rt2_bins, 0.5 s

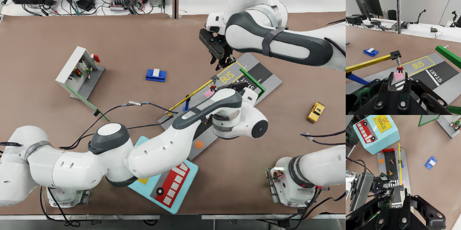R 406 -152 318, -10 11 -99, 84 54 -3, 30. L 360 -202 154, 74 19 -65, 27 -96 2, 36. Camera -80 21 1045, 34 1 -94, 0 -100 -1

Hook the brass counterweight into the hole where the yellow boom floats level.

0 151 110 101 165 158 156 164 125 146 160 123 160 81 146
